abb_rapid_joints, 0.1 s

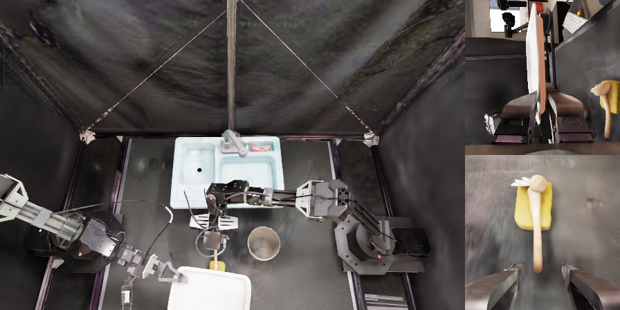R joints -10 41 -22 -150 -78 74, -8 52 59, -50 3 -87, 1 100 2, 40. L joints -22 -19 68 -1 -38 88, -132 120 196, -34 -92 -19, 6 19 -98, 4. Camera -174 3 1055, 44 -1 -90, 1 -100 1
T_ROB_R: MoveAbsJ [-10.4,41.1,-22.2,-150.3,-78.1,73.6], vmax, fine, tool0;
T_ROB_R: g_MoveTo 39.8;
T_ROB_L: MoveAbsJ [-22.0,-19.1,67.6,-0.9,-38.3,87.7], vmax, fine, tool0;
T_ROB_L: g_MoveTo 3.8;

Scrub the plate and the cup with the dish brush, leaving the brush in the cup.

T_ROB_R: MoveAbsJ [-9.6,42.5,-21.0,-150.4,-76.8,73.4], vmax, fine, tool0;
T_ROB_R: g_MoveTo 40.0;
T_ROB_L: g_MoveTo 0.0;
